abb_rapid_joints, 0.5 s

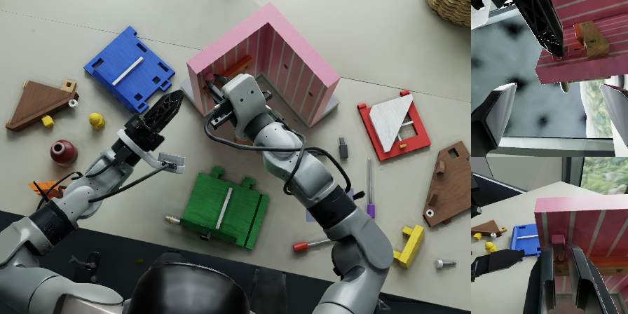R joints -61 -30 45 4 61 26 -3, 390 69 171, 62 75 -23, 77 -64 -2, 11. L joints -19 63 -36 -15 46 9 20, 353 118 169, 84 -52 15, 26 14 -96, 82. Camera 77 -32 936, 25 5 -97, 20 -98 0
T_ROB_R: MoveAbsJ [-60.9,-30.4,45.2,4.2,61.1,25.7,-2.6], vmax, fine, tool0;
T_ROB_R: g_MoveTo 10.9;
T_ROB_L: MoveAbsJ [-19.3,63.4,-35.6,-14.7,45.6,8.8,19.9], vmax, fine, tool0;
T_ROB_L: g_MoveTo 81.7;

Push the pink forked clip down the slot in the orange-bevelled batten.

T_ROB_R: MoveAbsJ [-60.4,-30.5,45.2,4.3,61.0,25.5,-2.4], vmax, fine, tool0;
T_ROB_R: g_MoveTo 0.0;
T_ROB_L: g_MoveTo 82.8;
